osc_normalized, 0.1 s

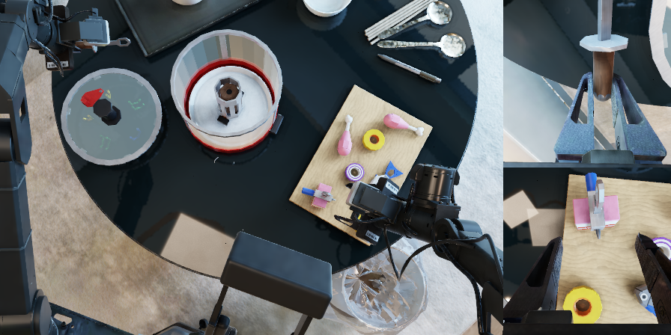R 374 -126 83, 7 68 -73, 100 -8 2, 59. L 485 481 99, 28 0 -96, -89 -38 -26, 15. Camera 239 19 960, 15 6 -99, 34 -94 0

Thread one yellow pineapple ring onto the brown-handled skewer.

[-0.024, -0.036, -0.009, -0.011, 0.011, -0.022, -0.18, 0.000, -0.020, 0.043, -0.001, -0.017, -0.003, 1.00]
